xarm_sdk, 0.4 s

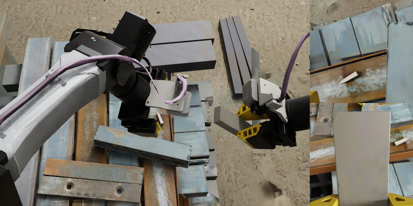R 324 -152 176, 7 79 -61, 100 -9 -1, 32. L 375 5 139, 7 -47 -88, -97 18 -17, 71. Camera 48 9 735, 50 1 -86, 1 -100 0
right.set_servo_cartesian([324.1, -151.8, 176.4, -179.2, -52.5, 84.1])
right.set_gripper_position(287)
left.set_servo_cartesian([375.4, 5.3, 139.0, -169.0, -26.1, -105.4])
left.set_gripper_position(640)

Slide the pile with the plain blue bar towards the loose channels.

right.set_servo_cartesian([323.6, -144.7, 186.6, -178.4, -56.4, 84.0])
right.set_gripper_position(0)
left.set_servo_cartesian([358.5, 11.3, 115.1, -176.5, -25.0, -101.8])
left.set_gripper_position(649)
